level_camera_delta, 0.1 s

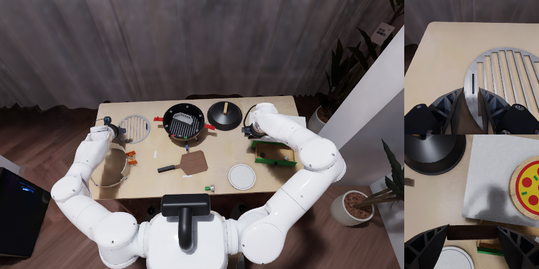R 251 1068 604, -1 97 23, 100 1 3, 63. L -480 1167 703, -6 77 63, 100 0 10, 20. Camera 1224, -1 87 50, 100 1 0

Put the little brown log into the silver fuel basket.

R440481524507504502459 L500500500500500500501
